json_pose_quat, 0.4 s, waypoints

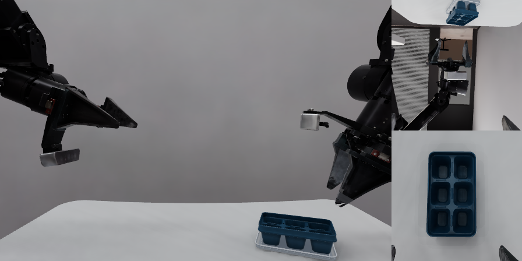R 331 -216 98, 16 45 -88, 94 -35 -1, 88. L 355 119 202, -3 -93 -35, 100 -3 -2, 88. Camera -47 -2 204, 100 1 -4, 1 -100 -1
{"right": {"position": [0.331, -0.216, 0.098], "rotation": [0.145, -0.796, -0.552, -0.201], "gripper": 0.088}, "left": {"position": [0.355, 0.119, 0.202], "rotation": [0.390, 0.586, 0.577, -0.414], "gripper": 0.088}}

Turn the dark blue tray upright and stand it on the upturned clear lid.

{"right": {"position": [0.331, -0.214, 0.102], "rotation": [0.148, -0.795, -0.551, -0.207]}}
